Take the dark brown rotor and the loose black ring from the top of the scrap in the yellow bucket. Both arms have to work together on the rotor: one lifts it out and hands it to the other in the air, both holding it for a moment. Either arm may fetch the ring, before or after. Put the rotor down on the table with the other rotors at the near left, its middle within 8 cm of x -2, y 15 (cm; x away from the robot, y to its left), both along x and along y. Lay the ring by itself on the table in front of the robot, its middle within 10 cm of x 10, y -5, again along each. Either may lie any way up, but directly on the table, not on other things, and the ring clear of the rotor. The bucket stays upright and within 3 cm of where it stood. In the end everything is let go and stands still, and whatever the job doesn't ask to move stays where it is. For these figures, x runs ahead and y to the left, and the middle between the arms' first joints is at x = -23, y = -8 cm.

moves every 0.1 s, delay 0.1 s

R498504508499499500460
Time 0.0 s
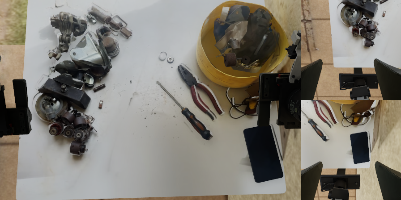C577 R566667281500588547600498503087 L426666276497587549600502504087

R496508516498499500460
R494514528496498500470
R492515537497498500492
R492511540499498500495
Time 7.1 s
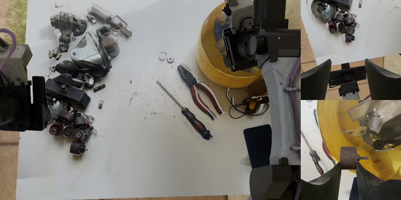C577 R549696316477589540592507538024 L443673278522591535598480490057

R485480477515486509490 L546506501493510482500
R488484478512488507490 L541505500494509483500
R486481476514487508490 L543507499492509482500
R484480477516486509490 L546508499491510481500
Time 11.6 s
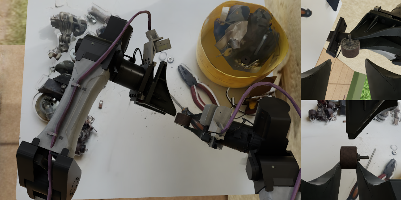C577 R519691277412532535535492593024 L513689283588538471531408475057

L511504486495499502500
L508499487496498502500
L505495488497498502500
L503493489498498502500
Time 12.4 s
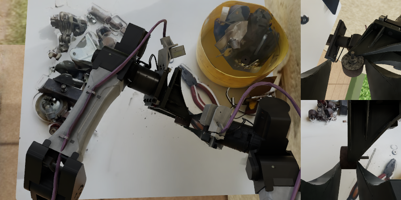C577 R519691277412532536535492593024 L520693280588537469531407478057

L498494492
L496494494
L496494495
L496494495
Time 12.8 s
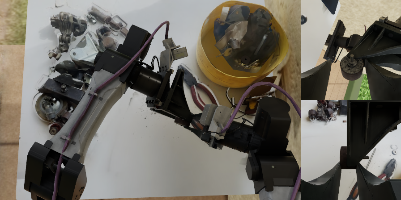C577 R519691277412532536535492593024 L521693279588537469532407480057

L495494495
L496495496
L497497498
hold
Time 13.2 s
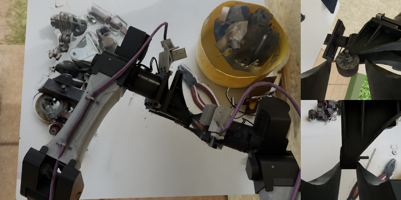C577 R519691277412532536535492593024 L520691278588538470532408479057

L499502501
L500502501
hold
hold
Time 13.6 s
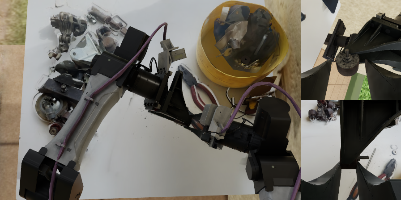C577 R519691277412532536535492593024 L520692278588538470533408479057

L500501500500500499460
L500501500500500499460
L499500500499500500461
L499500500499500500465
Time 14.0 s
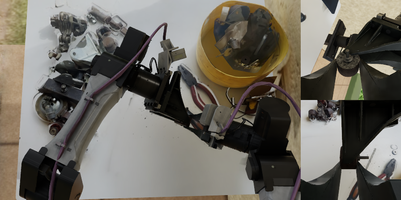C577 R519691277412532536535492593024 L520692278588538471533408479037

L500500500500500500465
L500500500500500500464
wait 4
R500500500500500500523
R500500500500500500523
R500500500500500500519
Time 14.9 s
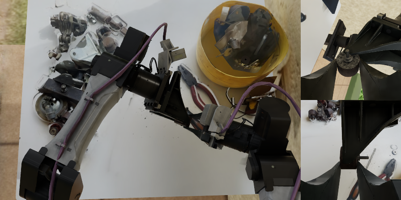C577 R519691277412532535535492593045 L520692278587539471533408479037

hold
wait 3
R511497497499501499500 L489495502
R521494494 L478492504500500501490
R528492503499505497500 L468495503504499504490
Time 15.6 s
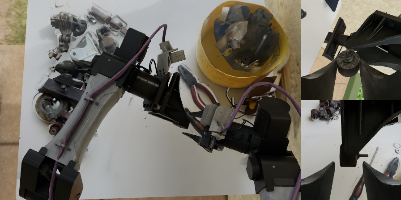C577 R522692275413534535536498593046 L517692275586540468537408485037

R528491513501507494500 L463499506510499507490
R527494517499508493500 L461504501512499511490
R527499519496511492500 L460505494514500513490
R527502521494512491500 L458508489513500516490
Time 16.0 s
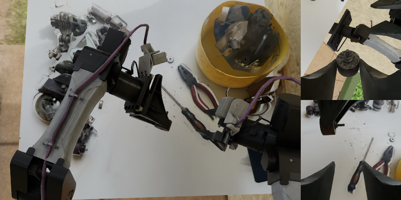C577 R530689280418540541544499590046 L504693274582551472547414480037

R524504519492513491500 L460511488510499517490
R525505520491514491500 L459515488509499518490
R527505520489515491500 L457517487508498519490
R526505519489515491500 L458516487507498519490
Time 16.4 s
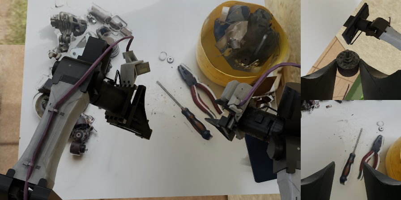C577 R535689285425548545552501585046 L493696269573564477559423476037

R527505519489516491500 L457515487507498520490
R528505518489516491500 L456516487507498521490
R527505517489516492500 L457516487506498520490
R527506518489516492500 L455516487506498520490
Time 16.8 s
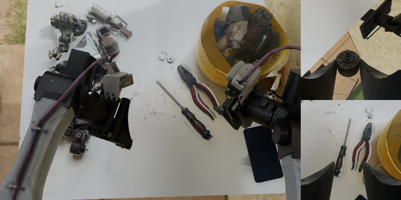C577 R541689291435558549563505577046 L482700264561577483573436474037

R528506518489517491500 L454516487505498521490
R527505517489516492500 L455516487505499521490
R527505517489516492500 L454516487505499521490
R528505518489516491500 L453516486505498522490
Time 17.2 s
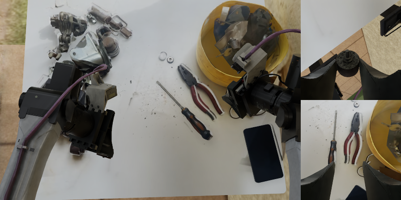C577 R548690298448569551575507566046 L468705258545588487584453474037

R527505517489515491500 L454515487505498521490
R527506516489515491500 L454516488506498522490
R526505516489515491500 L453519488506498522490
R526505516490515491500 L453520489506498522490
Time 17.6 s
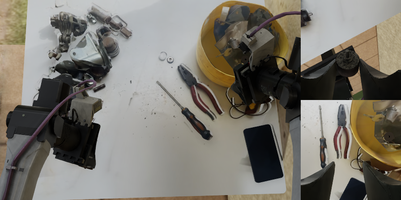C577 R554691303459577549582508556046 L458709252531595491591468475037

R526507517490515491500 L455525491505499521490
R525508517490515491500 L457530493504499520490
R525510518489515491500 L459533493503499519490
R523516520490514491500 L464535494503499517490
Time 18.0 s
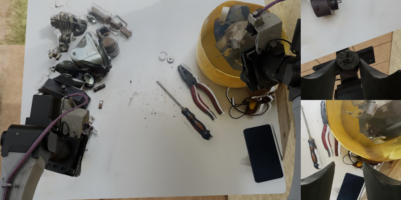C577 R561693311473585546591506542046 L446720248514599497596486476037

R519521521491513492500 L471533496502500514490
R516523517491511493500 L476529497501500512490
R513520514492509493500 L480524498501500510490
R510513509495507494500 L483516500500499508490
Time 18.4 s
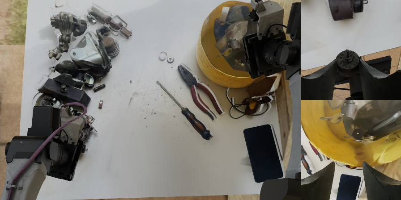C577 R565699317482589542594504533046 L442729247507600499597493476037

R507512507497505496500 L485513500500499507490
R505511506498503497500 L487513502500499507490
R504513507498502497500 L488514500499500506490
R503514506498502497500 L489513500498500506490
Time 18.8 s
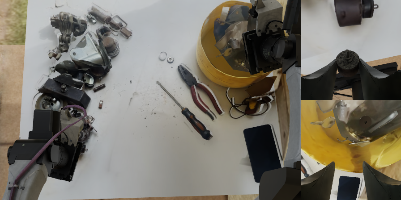C577 R565701319484590541595503530046 L441732247506600501597495476037

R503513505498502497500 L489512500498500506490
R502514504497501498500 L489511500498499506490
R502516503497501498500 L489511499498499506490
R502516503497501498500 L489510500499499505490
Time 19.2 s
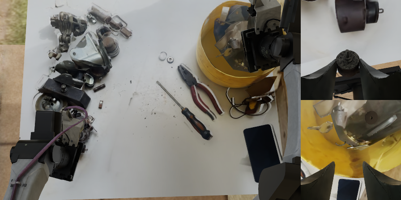C577 R565703321485590542595502530046 L440735247505600500597495476037

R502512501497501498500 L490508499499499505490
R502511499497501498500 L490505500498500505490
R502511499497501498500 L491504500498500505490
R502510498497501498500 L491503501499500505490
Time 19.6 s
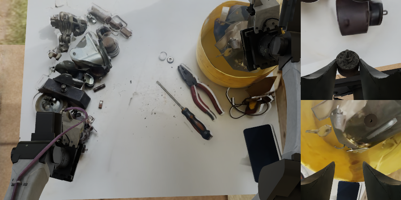C577 R565704321485590542596502529046 L440736247505600500597495476037

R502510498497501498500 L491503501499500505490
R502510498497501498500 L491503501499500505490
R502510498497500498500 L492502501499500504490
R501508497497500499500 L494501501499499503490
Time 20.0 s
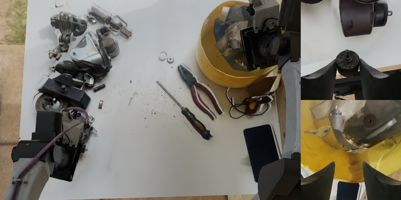C577 R566705321487590541596501529046 L439737247502600499597498476037

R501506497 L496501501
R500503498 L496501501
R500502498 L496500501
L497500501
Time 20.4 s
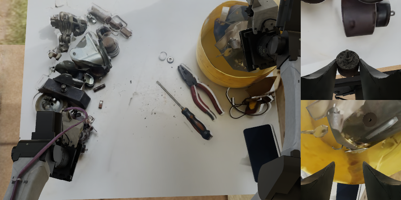C577 R566706321487591540596501529046 L439737247502600499597498476037

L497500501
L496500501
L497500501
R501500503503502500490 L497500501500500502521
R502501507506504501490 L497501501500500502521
